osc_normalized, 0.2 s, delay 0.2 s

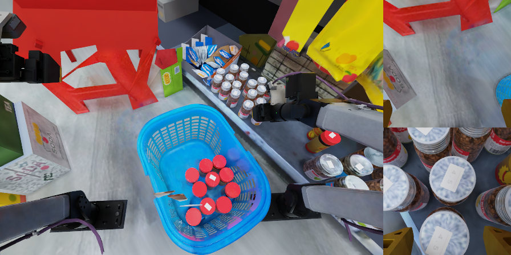R 325 -301 199, 56 4 -82, 8 -100 0, 59. L 277 351 435, 47 0 -88, -2 -100 -1, 93. Camera -13 8 694, 49 -4 -87, -4 -100 2

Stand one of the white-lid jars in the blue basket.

[0.001, 0.000, -0.002, 0.000, 0.000, 0.000, -0.25, 0.000, 0.000, 0.000, 0.000, 0.000, 0.000, -1.00]
